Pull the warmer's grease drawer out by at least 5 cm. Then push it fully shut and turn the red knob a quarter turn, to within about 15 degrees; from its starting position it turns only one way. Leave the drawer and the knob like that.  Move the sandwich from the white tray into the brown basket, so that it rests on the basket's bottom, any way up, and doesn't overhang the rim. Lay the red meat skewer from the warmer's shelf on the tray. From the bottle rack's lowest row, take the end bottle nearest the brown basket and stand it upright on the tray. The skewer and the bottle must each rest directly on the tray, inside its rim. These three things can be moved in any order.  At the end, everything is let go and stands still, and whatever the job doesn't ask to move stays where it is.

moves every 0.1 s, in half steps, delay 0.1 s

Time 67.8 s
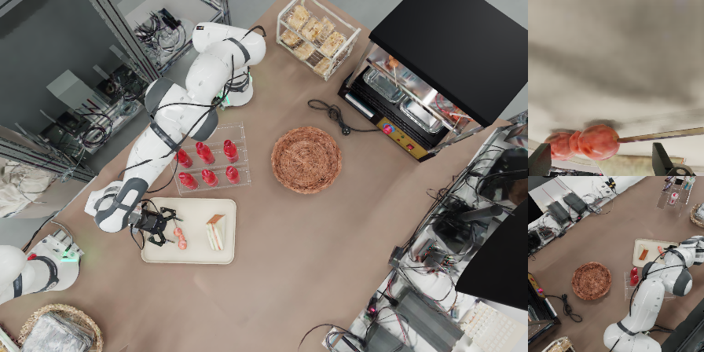C578 R416798259573562471530509595084e442692345

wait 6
R487472506
R473446511
R468412518497490506500
R468386524492478510500
R489390526489464512500
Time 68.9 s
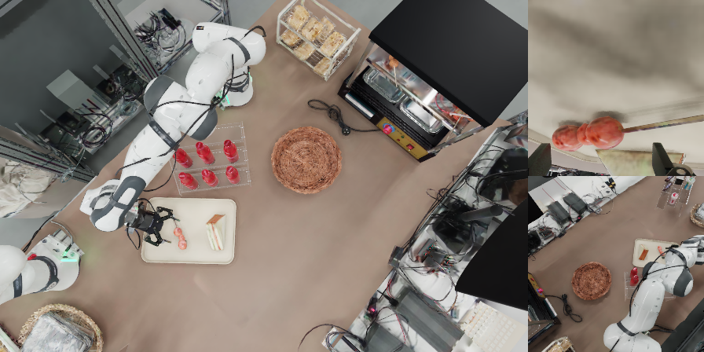C578 R413793259571564471529511595084e442690345

R509408525486456515500
R524434521486452518500
R534454520488450519500
R537464520486450521500
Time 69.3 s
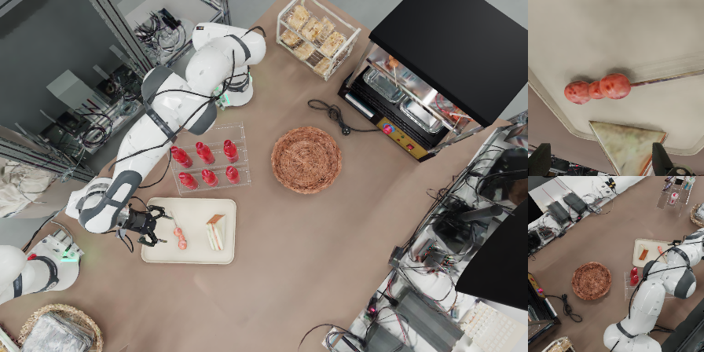C578 R413781260571567477510522597084e443684347

R534462520486448521500
R530460521488448522500
R524456521488450522500
R523456520486450523500
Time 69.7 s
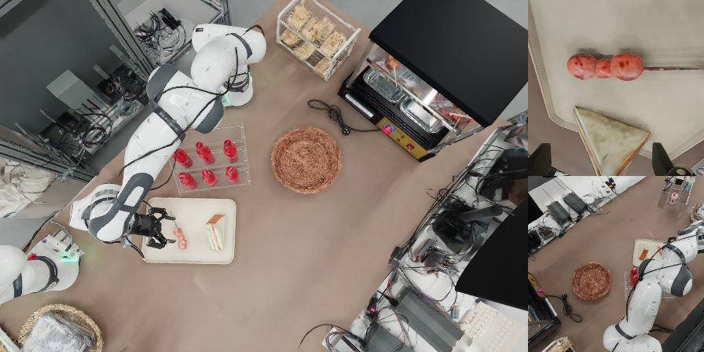C578 R419777260567573488484530594084e448680347

R523456520485450522500
R525460518485452522500
R525464518485452525500
R527470518485454525500
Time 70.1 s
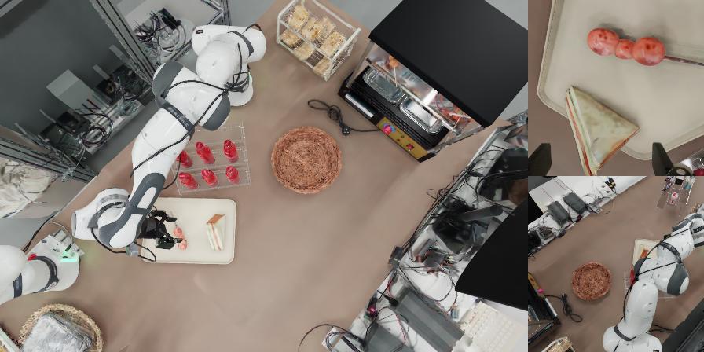C578 R424772260561579497458536584084e454676348

R529474520483454526500
R533476522482454525500
R534478523483454523500
R537478523483454523500
